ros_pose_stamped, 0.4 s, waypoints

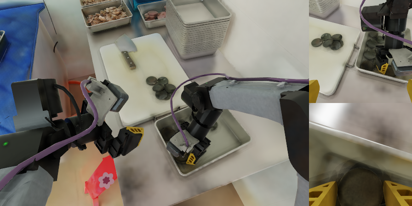R 239 8 20, -43 39 -82, 69 72 -1, 46. L 254 158 218, 57 -67 -48, -75 -66 2, 93. Camera 27 81 593, 58 3 -81, 3 -100 -1
right_pose: {position: {x: 0.2387, y: 0.0076, z: 0.0200}, orientation: {x: -0.355, y: -0.884, z: -0.108, w: 0.284}}
right_gripper: {position: 0.0463}
left_pose: {position: {x: 0.2537, y: 0.1581, z: 0.2179}, orientation: {x: 0.787, y: -0.348, z: 0.460, w: 0.219}}
left_gripper: {position: 0.0930}

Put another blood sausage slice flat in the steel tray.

right_pose: {position: {x: 0.2420, y: 0.0146, z: 0.0224}, orientation: {x: -0.352, y: -0.881, z: -0.128, w: 0.289}}
right_gripper: {position: 0.0433}
left_pose: {position: {x: 0.2535, y: 0.1577, z: 0.2181}, orientation: {x: 0.787, y: -0.348, z: 0.460, w: 0.220}}
